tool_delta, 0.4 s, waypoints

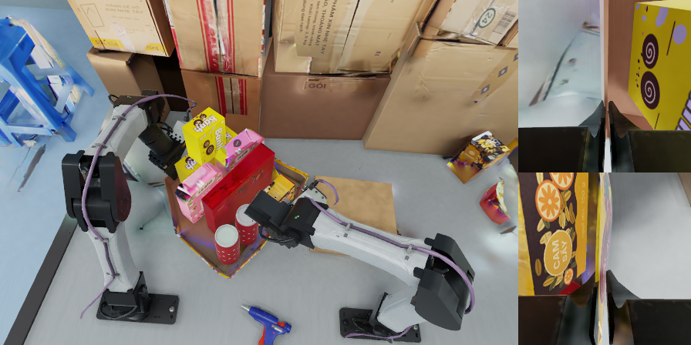R 68 791 296, 6 87 50, 75 29 -59, 6. L -225 805 462, 38 92 -6, 70 -33 -64, 3. Camera 901, 2 86 51, 100 -3 0

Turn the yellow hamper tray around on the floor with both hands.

R492506517501501500494 L495493519500501501497
